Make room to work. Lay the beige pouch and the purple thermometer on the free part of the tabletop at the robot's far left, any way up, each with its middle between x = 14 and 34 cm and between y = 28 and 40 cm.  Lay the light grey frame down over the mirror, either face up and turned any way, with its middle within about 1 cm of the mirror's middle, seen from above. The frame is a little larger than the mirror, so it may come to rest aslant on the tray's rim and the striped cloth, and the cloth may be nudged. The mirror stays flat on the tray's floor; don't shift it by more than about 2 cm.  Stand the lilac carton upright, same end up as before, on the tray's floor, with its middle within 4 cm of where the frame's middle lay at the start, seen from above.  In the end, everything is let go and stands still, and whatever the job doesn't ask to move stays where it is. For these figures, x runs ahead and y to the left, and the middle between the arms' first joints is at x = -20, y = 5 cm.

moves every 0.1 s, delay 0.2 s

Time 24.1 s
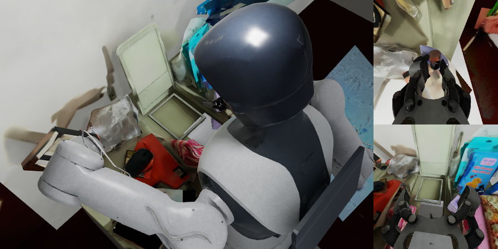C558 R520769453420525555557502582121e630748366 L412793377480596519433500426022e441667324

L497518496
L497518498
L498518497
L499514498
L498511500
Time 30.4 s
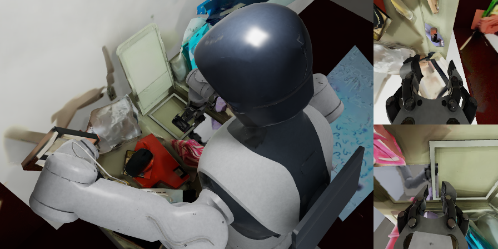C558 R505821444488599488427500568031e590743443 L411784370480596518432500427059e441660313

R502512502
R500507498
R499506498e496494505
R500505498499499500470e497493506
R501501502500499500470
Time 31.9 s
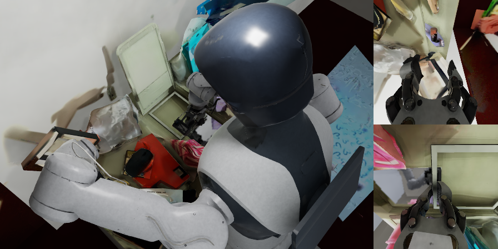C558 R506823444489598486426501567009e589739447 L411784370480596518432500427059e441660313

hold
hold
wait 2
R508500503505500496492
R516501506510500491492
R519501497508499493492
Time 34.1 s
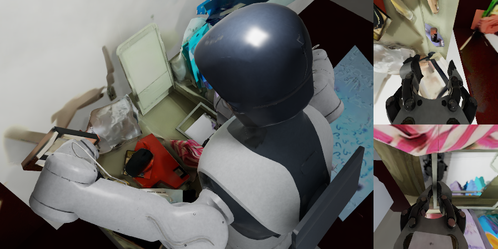C558 R537822426497600498424499565009e609731448 L411784370480596518432500427059e441660313

R507501494
R506502495
R506503495499499501492
R506503494
R508503495
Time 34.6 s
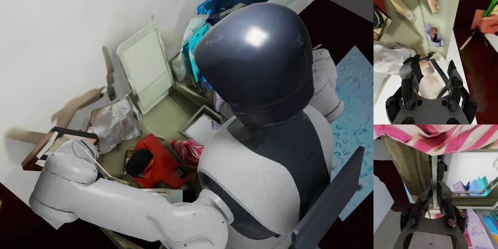C558 R540823423497600498424499565009e611730448 L411784370480596518432500427059e441660313

R504502496
R502501498
hold
hold
R500501500499500501514
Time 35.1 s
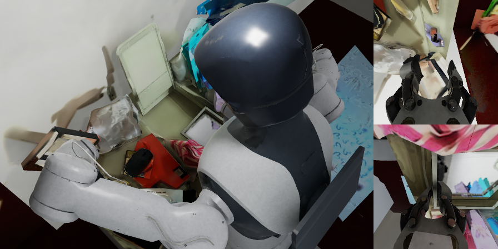C558 R542823421496600497424499565009e613729447 L411784370480596518432500427059e441660313

R499500501499500501510
R499477503500500500511
R498454503
R492447513501493501510
R490450521502487501508
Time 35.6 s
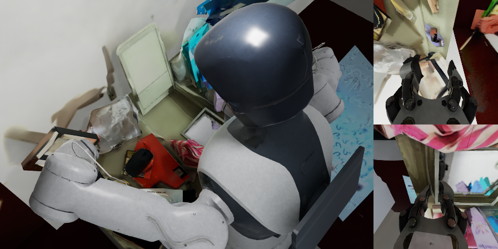C558 R543818421497600495424501565020e614727448 L411784370480596518432500427059e441660313

R488461526503484502513
R489470526503482502509
R491476527502483500512
R491479527502483500508
R490480528502483501512
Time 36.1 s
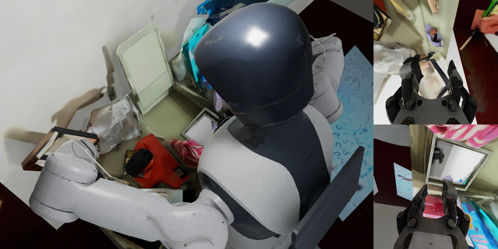C558 R539798429499600496409500541038e614718452 L411784370480596518432500427059e441660313

R491480526502483501509e480434522
R493477533503481500512e471412521
R493474540504478499508e463395514
R496472552505477499512e465398506
R503473564506477498508e473408498
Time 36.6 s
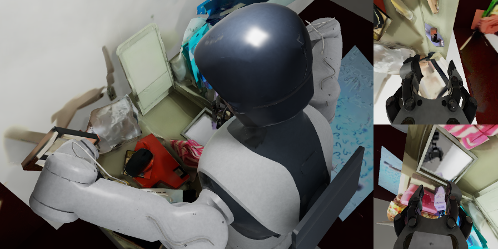C558 R534792436498600495401499515056e609703457 L411784370480596518432500427059e441660313

R507474565507482497505e483428494
R511482557506489497500e489451493
R507492542504496498500e493473495
R504500524
R502501515
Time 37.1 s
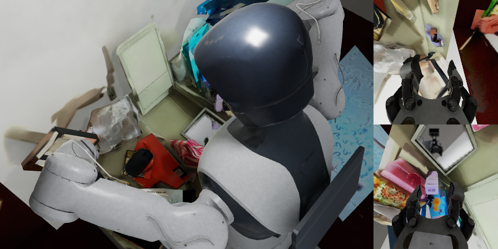C558 R534785455499600499401499489065e599676458 L411784370480596518432500427059e441660313

R502501512e489486497
R501501510e486482496
R503500511
R501500509
R501500508e487487496
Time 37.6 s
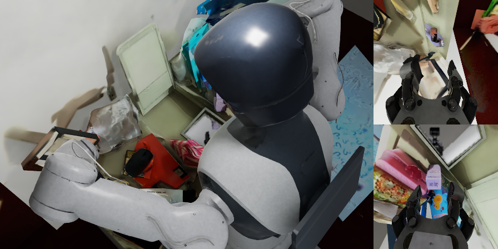C558 R535786462500600500401500489065e595671457 L411784370480596518432500427059e441660313

R501501507e483484495
R502499507
R501499503
hold
hold
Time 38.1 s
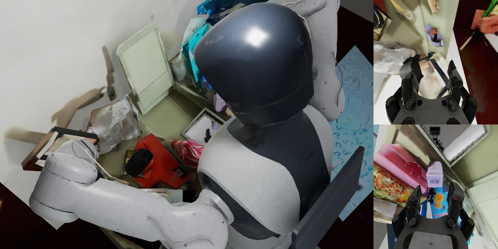C558 R535786465500600500401500489065e590667456 L411784370480596518432500427059e441660313

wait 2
R500514505
R500528509500499500500
R502527507
R501525502
R500524500e484511504
R501521499e486509502
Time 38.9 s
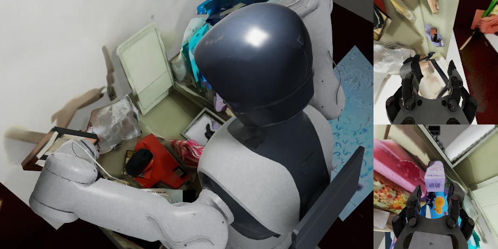C558 R535795468500600500401500488065e586671457 L411784370480596518432500427059e441660313

R502511499500499499460
R501504499500500499460
R500501500500500500460
R500501500500500500460
R500501500500500500460
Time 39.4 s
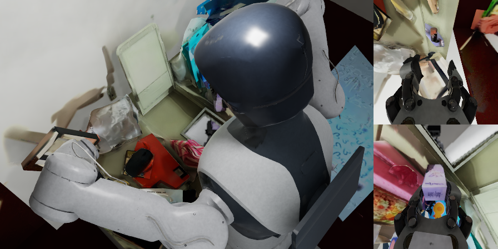C558 R535801467500600500401500488052e582674458 L411784370480596518432500427059e441660313

R500501500500500500460
R500493500
R499485500
R498479500
R497479501
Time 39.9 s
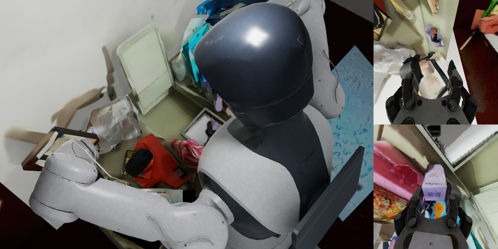C558 R535800467500600500401500488052e583673458 L411784370480596518432500427059e441660313

R498487501
R499495501
hold
hold
R486499497
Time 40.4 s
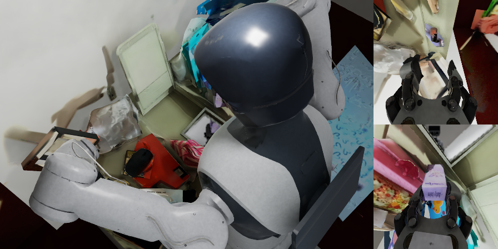C558 R534793468500600500401500488052e584670457 L411784370480596518432500427059e441660313

R471499494
R462498494
R477500497
R476501497501501500490e474499495
R469501495500503500490e467500493
R462500495501502500490
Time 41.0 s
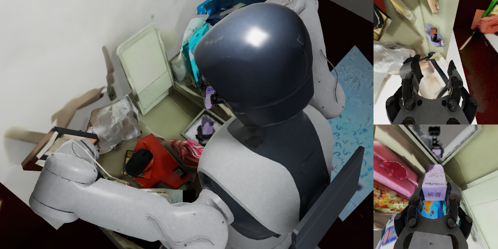C558 R523793465500600499401500489052e575671456 L411784370480596518432500427059e441660313

R476501497
R476502496501503500490
R470503495500507500490
R461502493500507500490e465506488
R476502496500504500490e472501488
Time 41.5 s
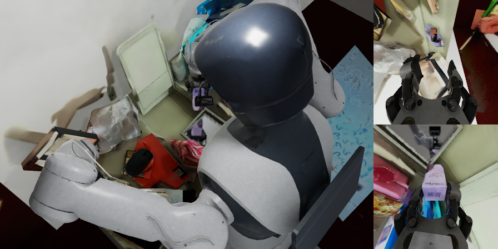C558 R509793463500600500400500497052e563672453 L411784370480596518432500427059e441660313

R477505497502504500490
R472509497501507499490
R466509494500506500490
R477506495500504500490
R489512497e483507491
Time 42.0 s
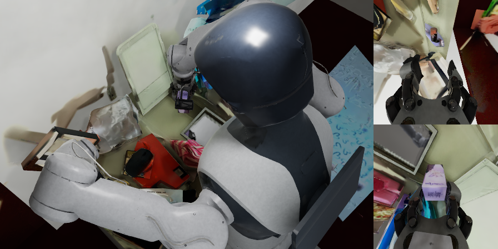C558 R494795461500600500400500509052e550676449 L411784370480596518432500427059e441660313

R494517499e485508492
R498518499501500500490
R498514499
R499511499
R498510500
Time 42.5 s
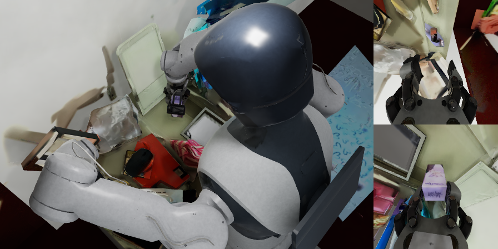C558 R489801460500600500401500512052e543681445 L411784370480596518432500427059e441660313

R498509500500501500490e491505494
R498508499e490504493
R499508500
R499508500
R499505499
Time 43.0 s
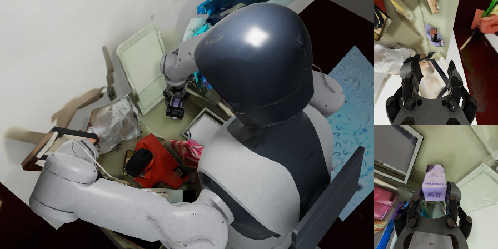C558 R489806459499600500401499513052e541684444 L411784370480596518432500427059e441660313

R499502499
hold
hold
hold
R499500500500500500527
R499500500500500500527
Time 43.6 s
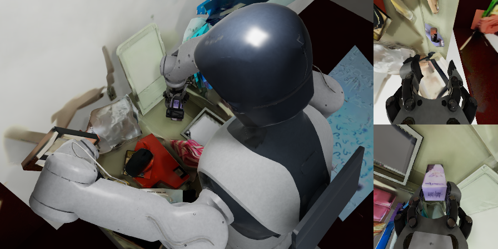C558 R489807459500600500401500513052e540685443 L411784370480596518432500427059e441660313

R500500500500500500522
R501500499500500499506
hold
hold
hold
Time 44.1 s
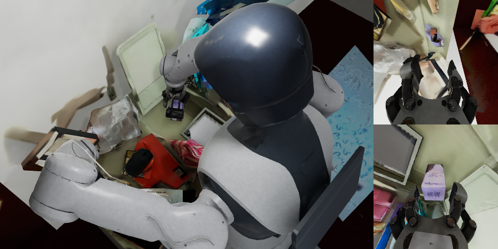C558 R488807459500600500401500513078e540685443 L411784370480596518432500427059e441660313

R500479501
R500458501
R502447500
R508448497
R523458490
R533466485
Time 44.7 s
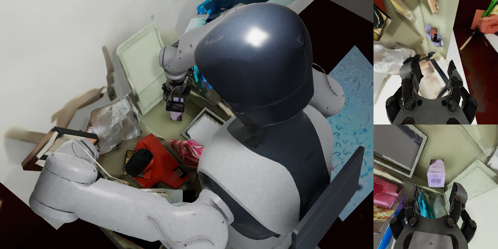C558 R490792458501600500401501513078e544674443 L411784370480596518432500427059e441660313

R524481490
R508492498
hold
hold
hold
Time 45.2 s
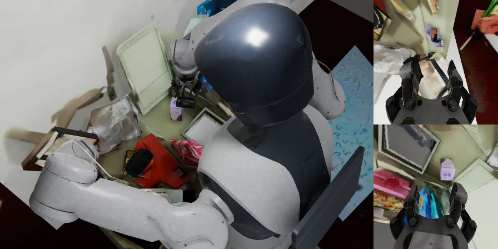C558 R499782454500600500401500513078e553661443 L411784370480596518432500427059e441660313

hold
hold
hold
hold
hold
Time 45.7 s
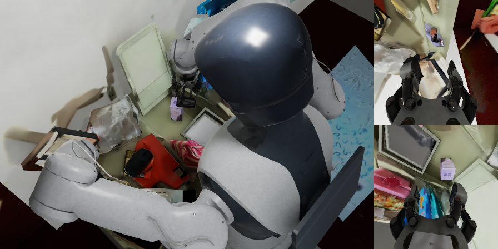C558 R499781454500600500401500513078e553661443 L411784370480596518432500427059e441660313

hold
hold
hold
hold
hold
